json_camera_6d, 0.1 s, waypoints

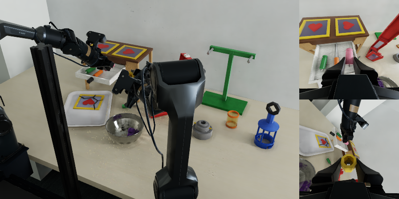R -62 -74 999, -37 -38 85, 47 -86 -19, 38. L -171 -129 1128, 41 26 87, 83 30 -48, 23. Camera 706, 0 -84 -54
{"right": {"position": [-0.062, -0.074, 0.999], "rotation": [-0.805, -0.329, -0.494, 0.467, -0.865, -0.185], "gripper": 0.038}, "left": {"position": [-0.171, -0.129, 1.128], "rotation": [0.382, -0.919, 0.094, 0.828, 0.295, -0.477], "gripper": 0.023}}

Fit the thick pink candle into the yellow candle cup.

{"right": {"position": [-0.061, -0.073, 1.000], "rotation": [-0.805, -0.327, -0.495, 0.465, -0.866, -0.184], "gripper": 0.000}, "left": {"position": [-0.151, -0.116, 1.067], "rotation": [0.267, -0.909, 0.321, 0.847, 0.063, -0.528], "gripper": 0.000}}
